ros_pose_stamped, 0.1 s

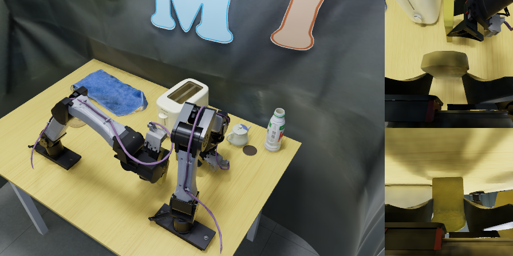R 278 -133 61, 0 57 -82, -100 2 2, 74. L 111 -120 106, 80 1 -61, 1 -100 -2, 76. Camera -506 -673 1065, 61 39 -69, 54 -84 0
right_pose: {position: {x: 0.2785, y: -0.1326, z: 0.0609}, orientation: {x: -0.667, y: 0.682, z: 0.216, w: 0.208}}
right_gripper: {position: 0.0743}
left_pose: {position: {x: 0.1110, y: -0.1197, z: 0.1061}, orientation: {x: -0.896, y: 0.001, z: -0.444, w: 0.009}}
left_gripper: {position: 0.0758}

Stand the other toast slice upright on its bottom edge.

right_pose: {position: {x: 0.2776, y: -0.1331, z: 0.0533}, orientation: {x: -0.676, y: 0.674, z: 0.213, w: 0.209}}
right_gripper: {position: 0.0722}
left_pose: {position: {x: 0.1112, y: -0.1198, z: 0.1061}, orientation: {x: -0.896, y: 0.000, z: -0.444, w: 0.008}}
left_gripper: {position: 0.0733}
